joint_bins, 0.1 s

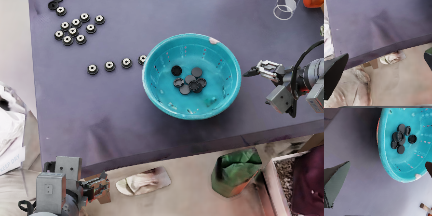R joints -35 24 -6 92 -23 30 -49, 517 -301 153, 38 44 -81, 60 55 58, 96. L joints 24 -27 44 -136 -91 22 -62, 389 146 167, 62 -16 -77, -25 -97 0, 98. Camera 104 22 1025, 42 -9 -90, -20 -98 0

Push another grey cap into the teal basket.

128 129 128 127 128 128 128 254 128 128 128 128 128 128 128 254
